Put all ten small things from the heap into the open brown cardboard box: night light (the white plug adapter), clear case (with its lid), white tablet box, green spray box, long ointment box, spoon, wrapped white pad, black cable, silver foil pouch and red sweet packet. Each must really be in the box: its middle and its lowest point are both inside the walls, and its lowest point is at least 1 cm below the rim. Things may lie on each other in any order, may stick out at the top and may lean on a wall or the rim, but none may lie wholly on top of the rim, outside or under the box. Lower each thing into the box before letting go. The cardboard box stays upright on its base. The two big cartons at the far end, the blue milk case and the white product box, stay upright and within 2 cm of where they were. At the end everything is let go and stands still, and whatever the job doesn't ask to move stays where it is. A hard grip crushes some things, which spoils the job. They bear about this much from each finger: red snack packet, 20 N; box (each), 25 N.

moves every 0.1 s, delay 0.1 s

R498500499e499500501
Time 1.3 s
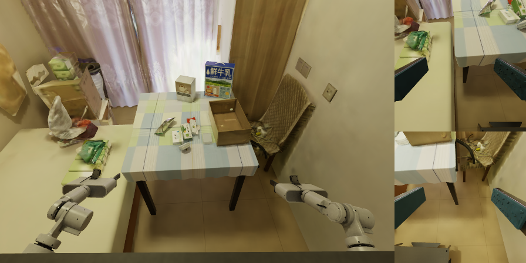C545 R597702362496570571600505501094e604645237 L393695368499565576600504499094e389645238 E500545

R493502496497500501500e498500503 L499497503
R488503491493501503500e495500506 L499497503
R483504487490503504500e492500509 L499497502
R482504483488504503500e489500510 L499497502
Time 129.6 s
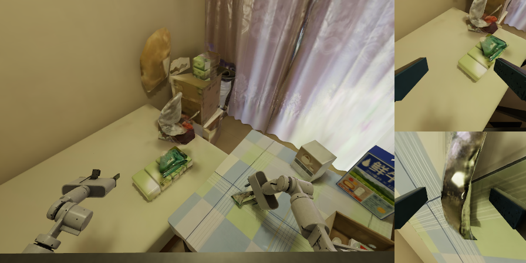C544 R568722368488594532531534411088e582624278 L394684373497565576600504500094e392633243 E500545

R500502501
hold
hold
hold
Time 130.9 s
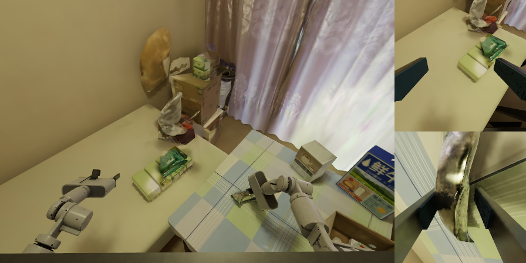C544 R567723369488594532532535412045e582624278 L394684373497565576600504500094e392633243 E500545

R500499500500500500460
R500493500
R500487500
R500486500
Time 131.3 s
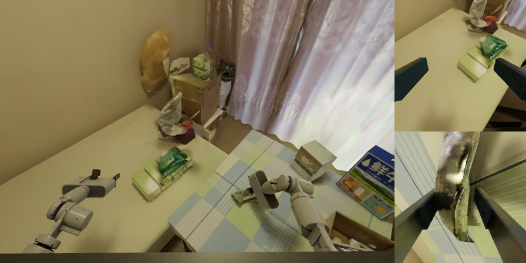C544 R568721369488594533532535412044e582624278 L394684373497565576600504500094e392633243 E500545

R500486500
R500486500
R499492499
R499498499
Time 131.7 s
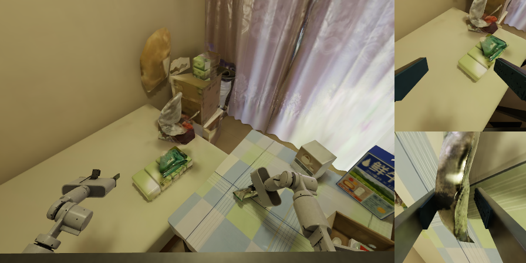C544 R569715369489594533531535412044e582624276 L394684373497565576600504500094e392633243 E500545

hold
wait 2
R507499498499500500490e503500500
R524497494498500499490e511503498
R544493487496500499490e521506494
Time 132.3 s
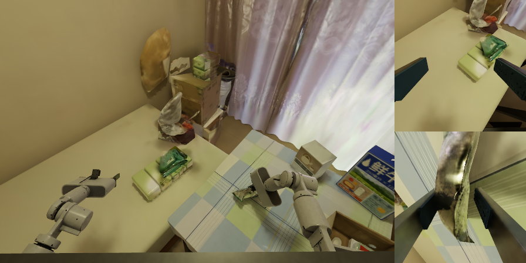C544 R570715368488594532532534411044e583625276 L394684373497565576600504500094e392633243 E500545

R563488480495499499490e530508491
R573480475496497498490e538509488
R577472471496495498490e543508485
R574464467497493497490e546505484
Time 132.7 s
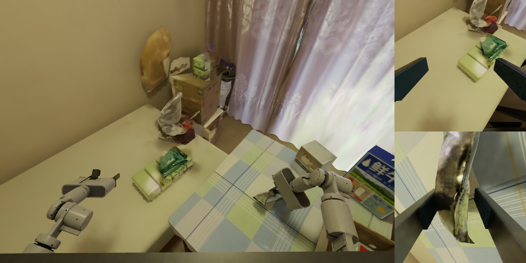C544 R597708360489596525536527411044e596628272 L394684373497565576600504500094e392633243 E500545

R567457465498490496490e547503482
R557455463498487496490e545500483
R547456465498487496490e541497485
R536462468498488495490e534496487
